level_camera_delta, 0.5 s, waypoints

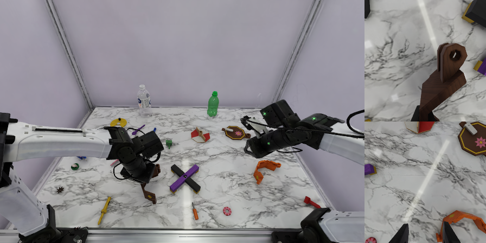R 256 484 429, -25 84 48, 88 0 47, 33. L -135 578 362, 8 97 21, 95 -1 -31, 7. Camera 659, 1 64 77, 100 -1 0

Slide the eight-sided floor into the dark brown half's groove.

R502498498499500500501 L490516452500504504493
